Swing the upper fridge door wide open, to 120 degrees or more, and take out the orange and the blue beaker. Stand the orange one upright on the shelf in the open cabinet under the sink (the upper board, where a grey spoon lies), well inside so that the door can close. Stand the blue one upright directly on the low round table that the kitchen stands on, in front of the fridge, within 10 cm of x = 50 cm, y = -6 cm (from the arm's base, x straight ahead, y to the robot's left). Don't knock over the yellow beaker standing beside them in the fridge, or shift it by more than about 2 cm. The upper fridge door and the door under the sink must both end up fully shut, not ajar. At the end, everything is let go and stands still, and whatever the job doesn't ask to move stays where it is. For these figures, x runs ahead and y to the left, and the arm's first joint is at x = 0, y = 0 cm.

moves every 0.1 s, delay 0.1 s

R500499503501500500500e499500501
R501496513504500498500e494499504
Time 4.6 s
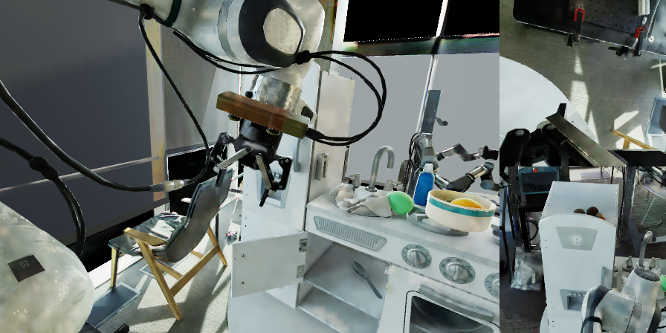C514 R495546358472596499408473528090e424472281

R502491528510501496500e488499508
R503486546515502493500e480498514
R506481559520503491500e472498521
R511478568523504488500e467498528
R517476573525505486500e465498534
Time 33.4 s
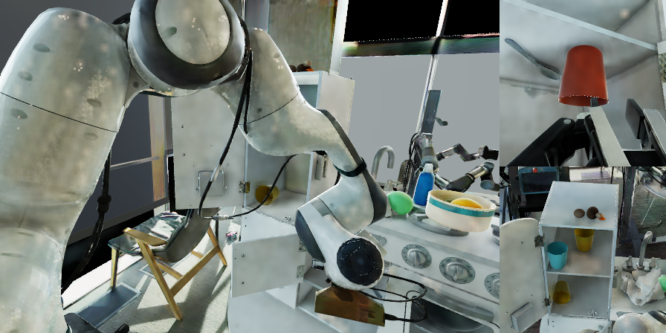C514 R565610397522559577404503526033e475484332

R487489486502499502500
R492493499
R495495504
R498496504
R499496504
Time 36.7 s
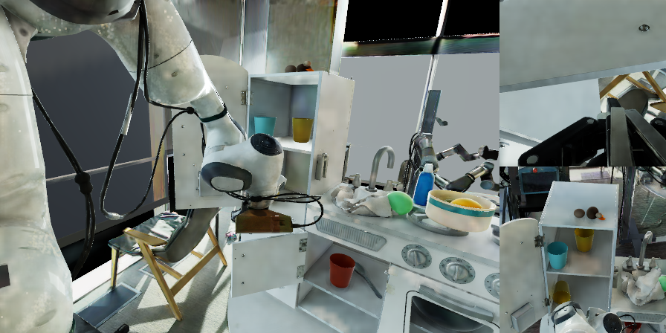C514 R504595420494585552401499490000e443470323

R529507457502505498500
R531499444502508498500
R536499436502511499500
R539498432502513499500
R548498439502514499500
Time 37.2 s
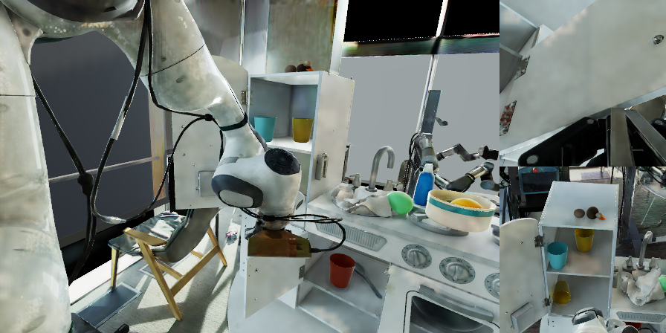C514 R515601405499586552400499499000e446470322

R556498447502515499500
R565498462503515499500
R573499473504514499500
R582501491505514499500
R588505503505515499500
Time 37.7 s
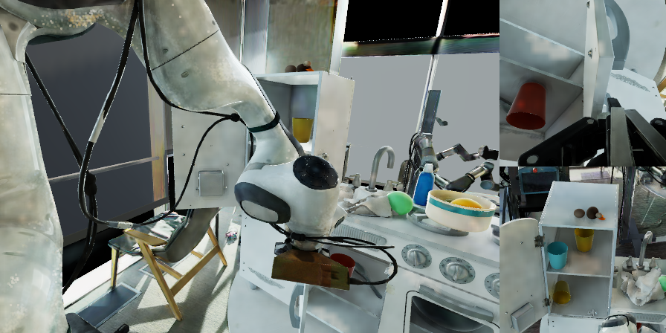C514 R538599383511585552402500521000e449470318

R590508519505516499500
R588511530505516499500
R576512536504513499500e556529527
R565512536503510499500e550529523
R549512531502507499500
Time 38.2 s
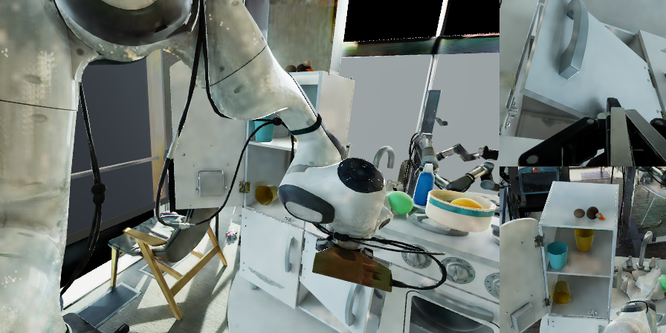C514 R564598388521582554407500537000e463476325

R538511525501504500500
R527509516
R519508510
R513507507
R510507505
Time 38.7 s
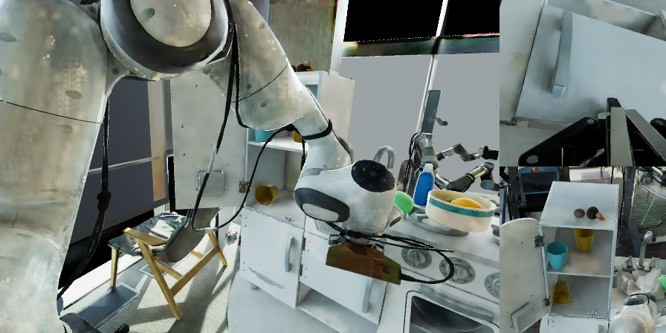C514 R573599394523581554408499540000e470480328

R508507504
R508507504
R507507503
R506506502
R504503502
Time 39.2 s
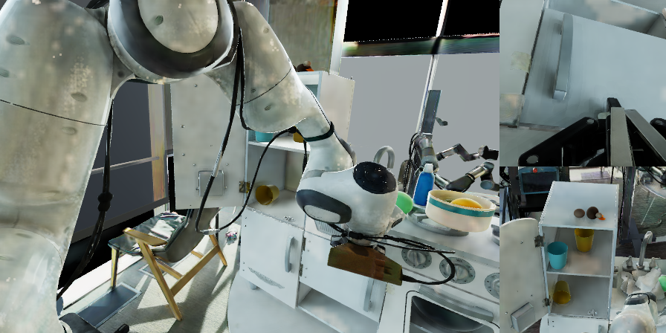C514 R574600395523581554409499541000e472481329

R503500503
R502498503
R502497504
R502497504
R488487494
R475478484
R455460482501500499500
R435445480502500499500
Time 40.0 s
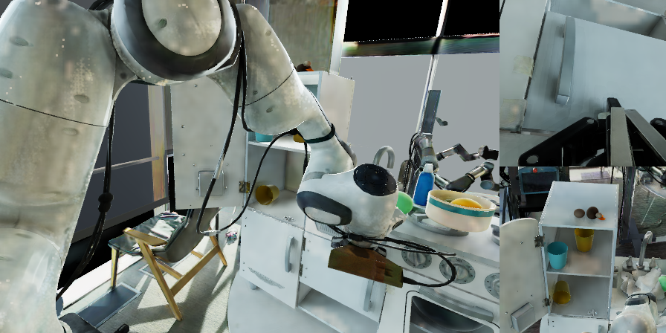C514 R574600394524581553409500541000e470481328

R421434491503500499500
R414429502503500499500
R412429512503500499500
R413432517503500499500
R417435518503501499500
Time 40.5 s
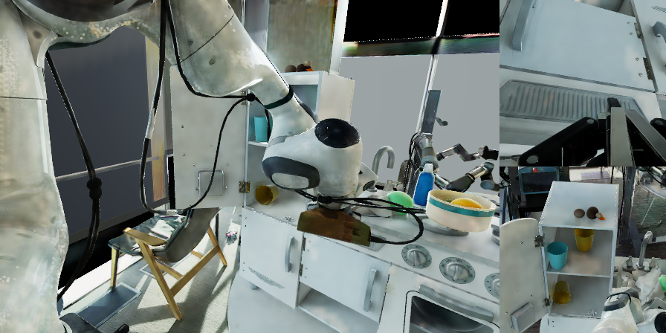C514 R558579397526578557409500541000e452471320

R421437516503502499500
R426438516503504499514
R430438515503505500506
R435437516503506501511
R439437515502507502500
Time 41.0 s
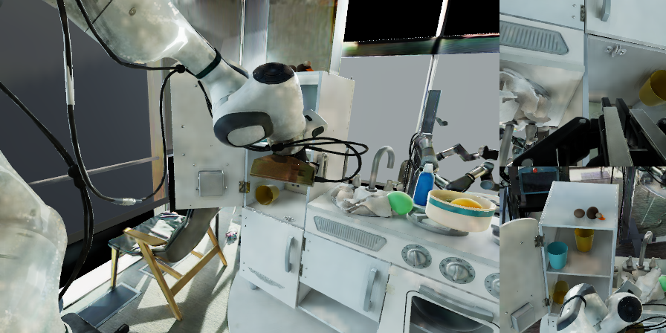C514 R533550413529574561410500544009e425468310

R444437515501509503515e431515489
R450436515501511503509e435517497
R454434518501512503517
R457433520500512504510
R465437523500512504515
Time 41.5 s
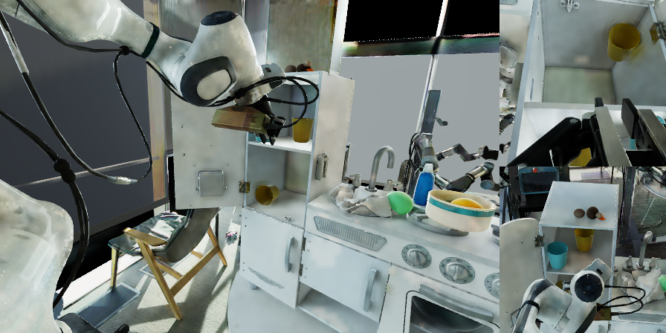C514 R513523426535571561415497553028e406472308

R473441527500511504507
R493459531499509503508
R510475534499507503500
R526492535498504503500
R535503536498502504500
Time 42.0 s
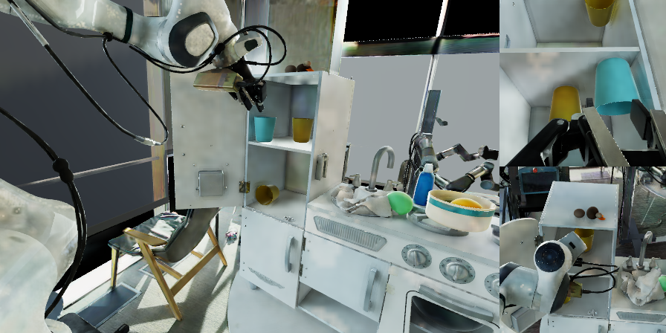C514 R505504439541569559421495561042e400474314

R535506532498501504500
R532505529499500504500
R521503519
R511502510
R504502502
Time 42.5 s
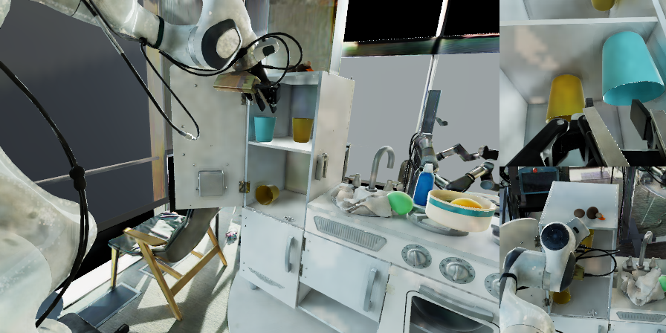C514 R516504451541571557423494563042e415471323

R500503498
R498504495
R498505494
R499504494
R500504493
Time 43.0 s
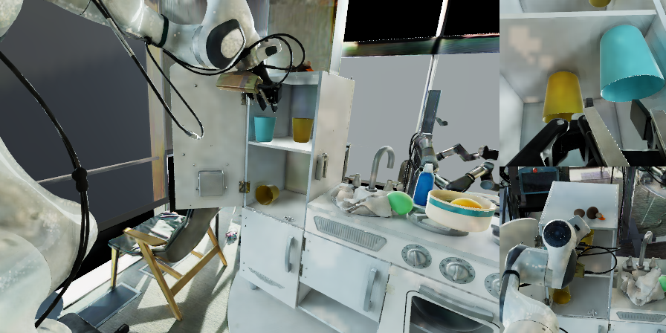C514 R517504453539571558422492562042e418470324

R500503494
R499502495
R499502496
R499502497
R500502498
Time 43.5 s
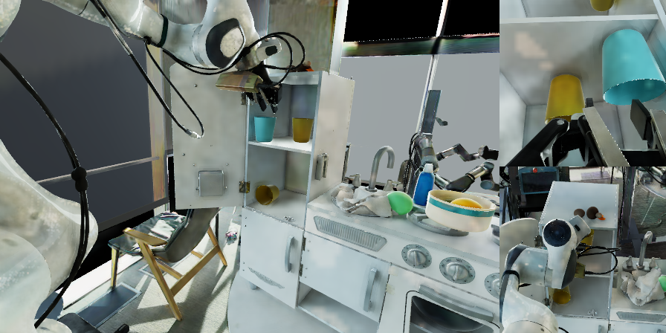C514 R517504452539572557422493563042e418471324

R500501499
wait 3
R504501504
R507503508
R510506513
R513508519
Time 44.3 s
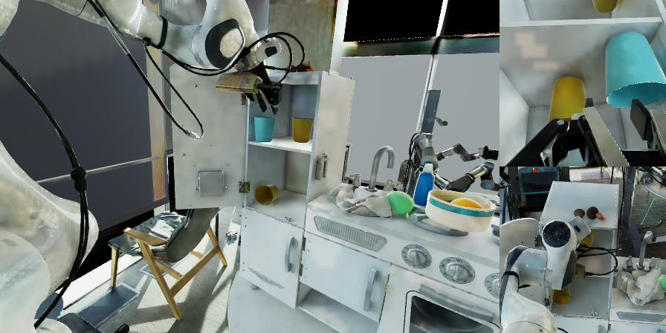C514 R517506451540573556423494564042e417471324

R512509522
R511509522503498500500
R508510520503498501500
R506510518503498501500
R504509516503498501500
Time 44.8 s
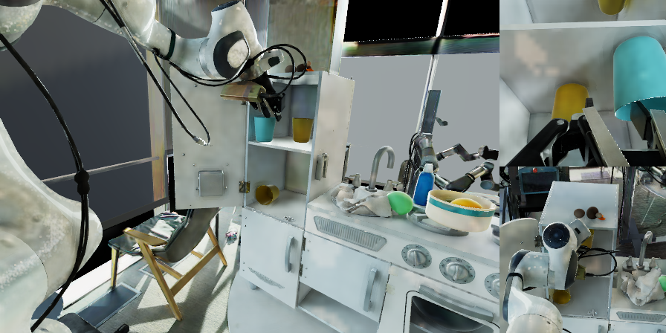C514 R521512454541573554424495565042e422470326

R503507515503498500500
R502504513503498500500
R501502511503498500500
R500500509503498500460
R500498508503499500460
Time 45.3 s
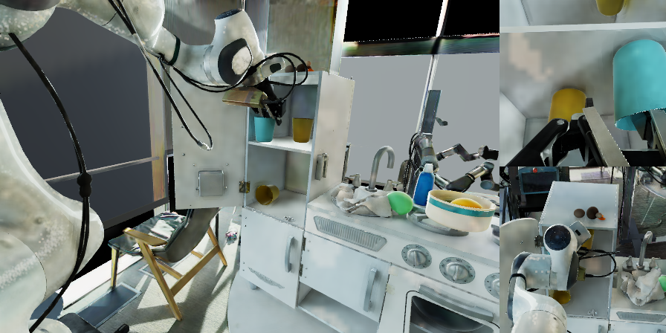C514 R521514457540573555423494564042e425470327

R500498508502499500460
R500498508502499500470
R500499507502499500479
R501498505502499500489
R503494501501499500493
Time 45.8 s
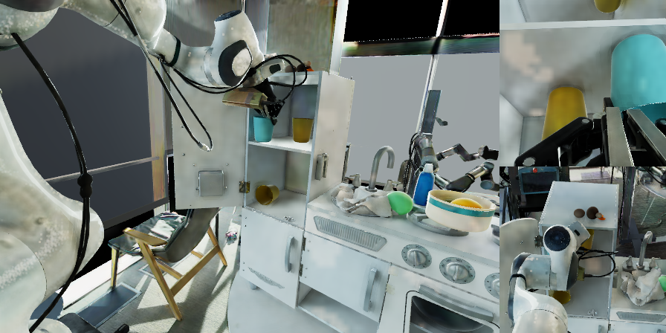C514 R521514458540572556423494564007e426470327

R504490499500499500493
R504486497500499500493
R505483496
R503487496
R501491496
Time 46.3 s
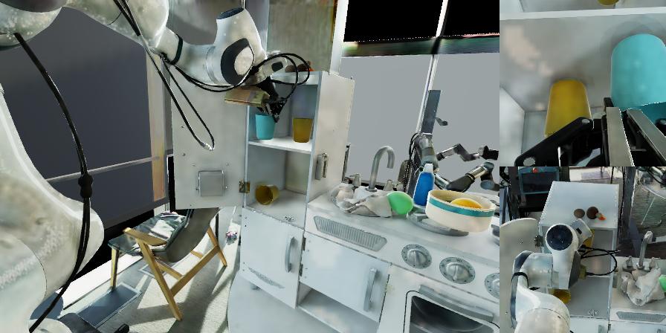C514 R523512458541571557423493564007e427470327

R498495497
R497496497498498501493
R497497498498498501493
R497496498498498501493
R497496498
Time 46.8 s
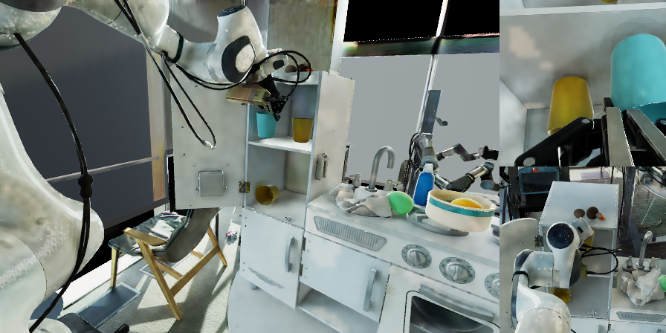C514 R524511458541571557424492564007e427470327

R497497499
R497499500
R497500500
R498501500
hold
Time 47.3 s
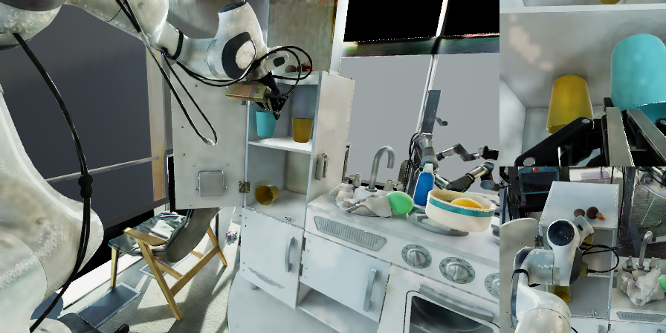C514 R523510457540572557423493563007e427470326

hold
hold
R491500489
R483499478
R469499460499503499493
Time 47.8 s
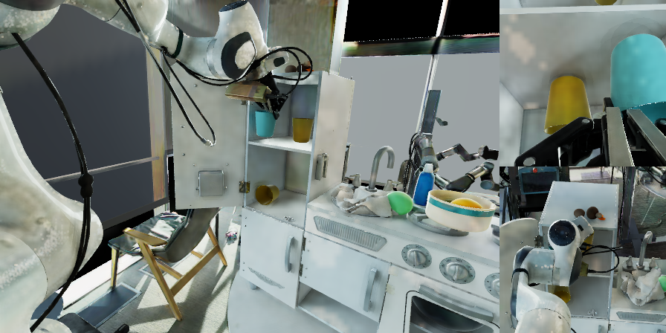C514 R522510457538572558422491562007e425470325

R459499445499507497493
R450504431498516496493
R446510420498523496493
R456537425497528496493
R470561432497531497493
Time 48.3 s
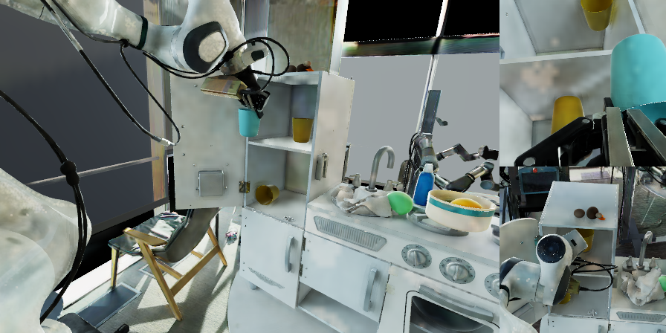C514 R508509444539573556425490566007e406473319

R487583445497531497493
R501595457497530498493e445543523
R511596465498529497493e458540533
R517595470498529497493
R518592472498528496493
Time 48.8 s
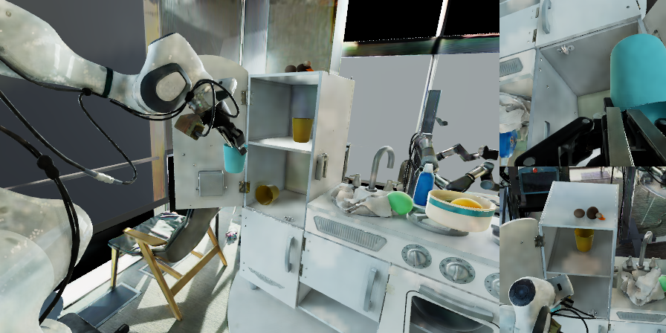C514 R497535428552576539448492585007e381486319

R517590474499527496493
R516588475499526496493
R517587476500525496493
R518587476500525495493
R519587476500524495493e494542554
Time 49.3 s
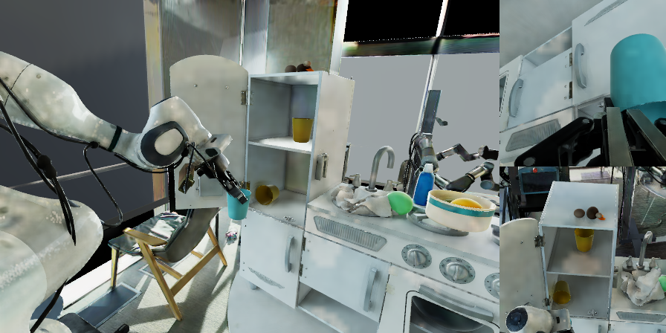C514 R499571420559579519475495597007e376495332

R521587476500523495493
R523587476500523495493
R524586476500522494493
R525586479500521495493
R525586482501520495493
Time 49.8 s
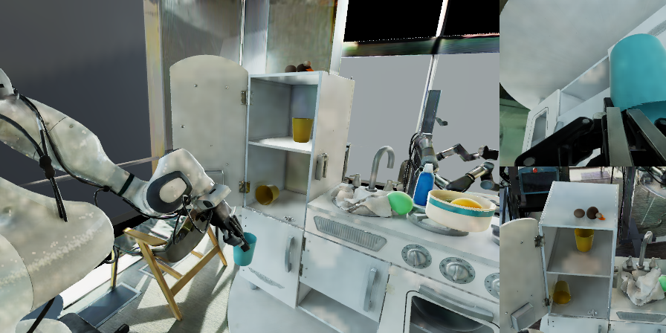C514 R502604410561579501502497600006e376507350

R525587484501519495493e514567553
R523586488501517495493e515570548
R521584491501514494493
R518579497501510494493
R515575501502506494493
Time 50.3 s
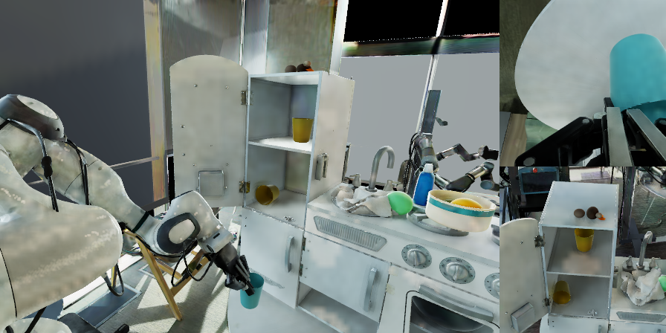C514 R507635401560579486524499597006e381525367

R513565505502503495493
R510558507503502496493
R509546508503501496493
R507538509503501497493e510534509
R506529509503501497493
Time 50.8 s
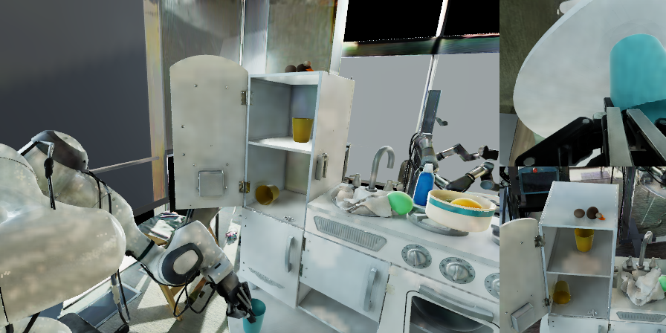C514 R509659399561577482529500596006e386543375

R505523509503501497493
R505517508503501497493
R504512507503501498493
R504509506503501498493
R503507506503501498493
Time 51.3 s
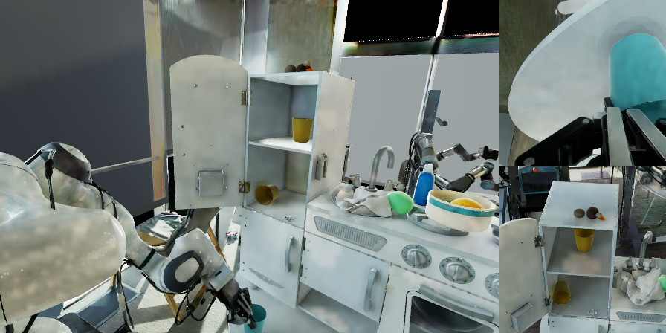C514 R510664400562576482529499596006e387549375

R502507505503501499493
R502507505503501499493
R503506505503500498493
R503504503
R502502502
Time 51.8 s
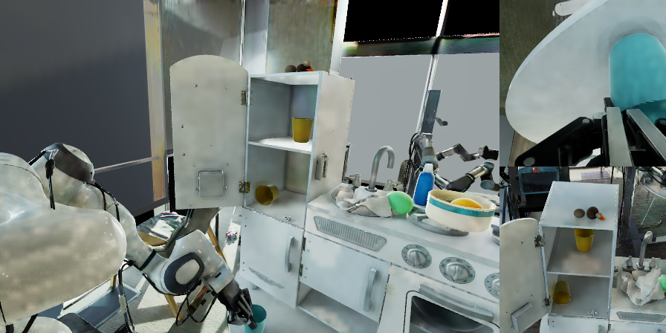C514 R511666401562576483529497596006e388549376

hold
hold
hold
hold
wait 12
R499500500500500501523
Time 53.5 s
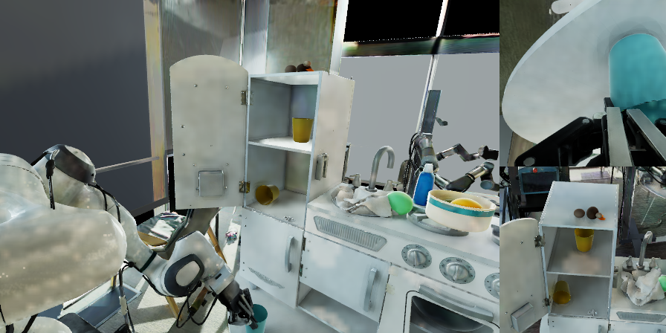C514 R511666402563576484529496596006e388550376

R499500499500500501523
R499500499500500501523
R501497499500501500514
R498488501500501500506
R493482503
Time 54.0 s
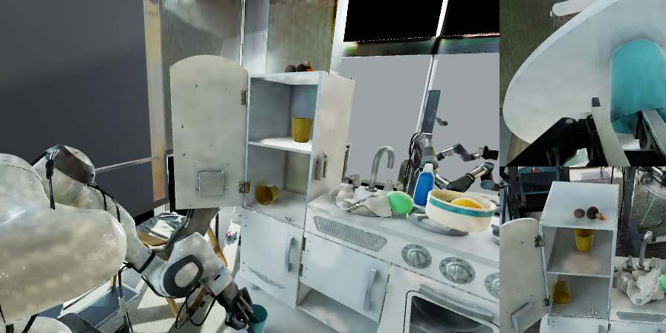C514 R510667402563576484529496596030e387550376

R485472505
R477465504
R461460511498498499500
R449457517497495497500
R437459527497490495490
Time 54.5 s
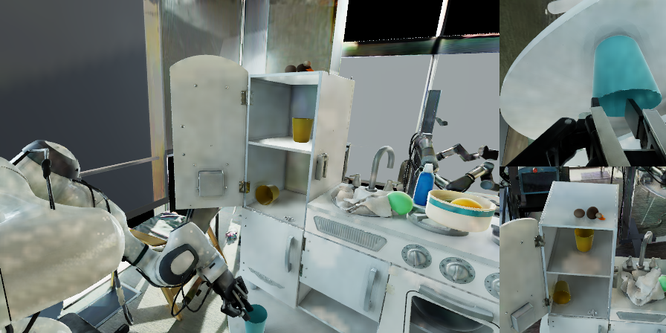C514 R505659408564575486526496597031e380548370

R431462532496487493490
R430464535496485491485
R433465537496484490493
R440462540497485489488
R446461543498485488493
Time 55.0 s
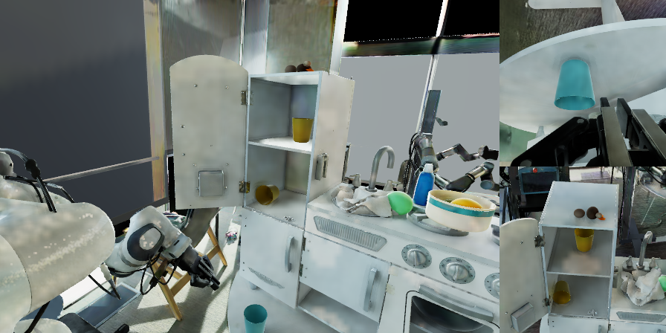C514 R476648424570571498505498600013e363545352

R452457549498487488491
R455455553499489488500
R460451556499491489494
R463448559500492489500
R468445560500495490500
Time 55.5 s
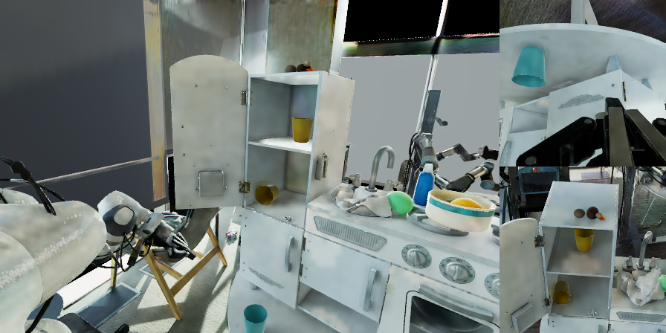C514 R454633443576564512485499599002e357546339

R472443561500497491500e507496515
R475440561501498492500e511491523
R477440562501499493500
R487438559501501495500
R495436557500502496500
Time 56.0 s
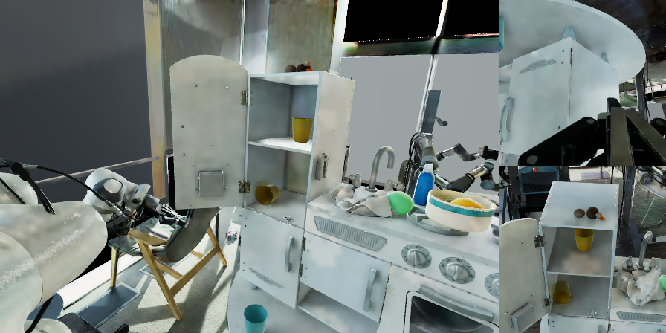C514 R440612466580556520476500597000e358545342

R515436545500502498500
R531438535
R546442521
R553445510497502500500
R548456491497502501500
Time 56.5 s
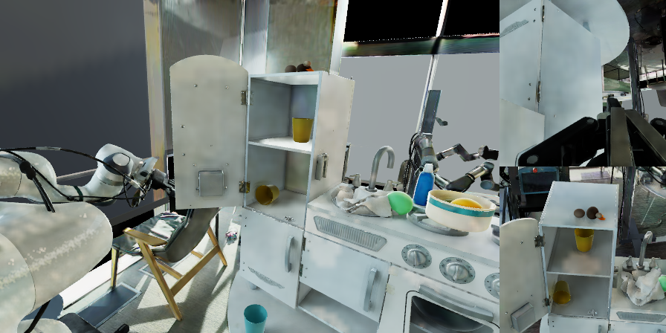C514 R446591481582553521476498597000e363541351

R539467476497501501500
R524480454497501502500
R513489436497501502500
R503494420498501502500
R499496410
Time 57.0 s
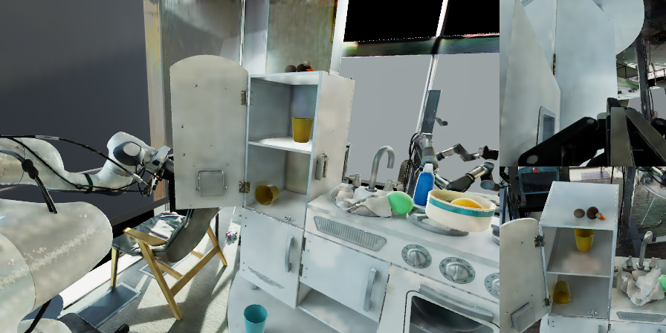C514 R457581475583553519479499598000e364535351

R503498403498501502500
R509499401498501502500
R519500403498502503500
R526501406498502504500
R539502413498501504500
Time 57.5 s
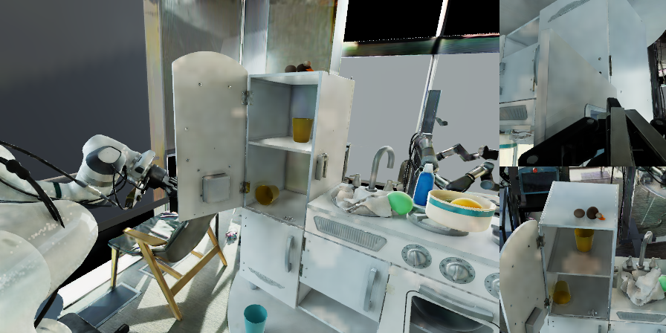C514 R457580443584552517480499598000e355530325

R548503419498500505500e500480460
R560505428498498505500e505476479
R568505435497497504500
R576505446497496503500
R579506454497496504500
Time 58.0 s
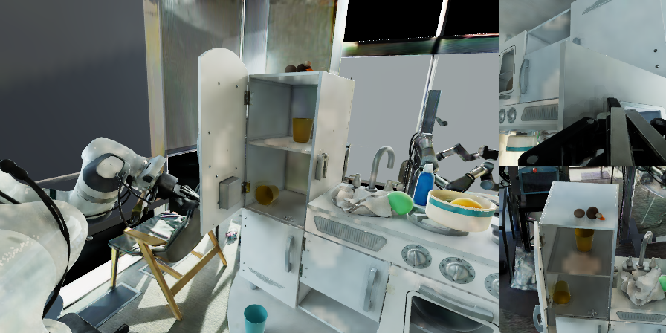C514 R472579421583553518479499598000e354526313

R582508467497495505500
R585510476497495506500
R586512489498495507500
R585513498498495508500
R581514511498495508500
